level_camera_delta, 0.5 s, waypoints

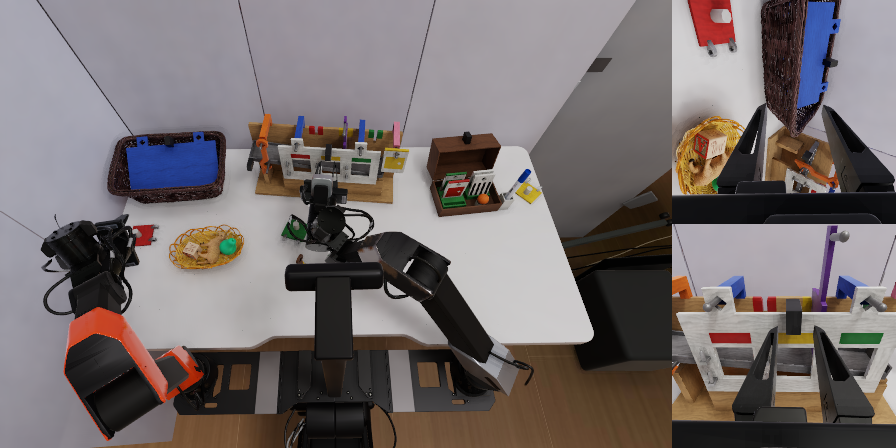R -19 658 534, 9 -15 98, 100 1 -9, 28. L -456 689 388, -19 51 84, -8 -86 50, 46. Camera 855, 0 87 50, 100 0 0

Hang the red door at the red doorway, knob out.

R500500500 L469536507494456444501
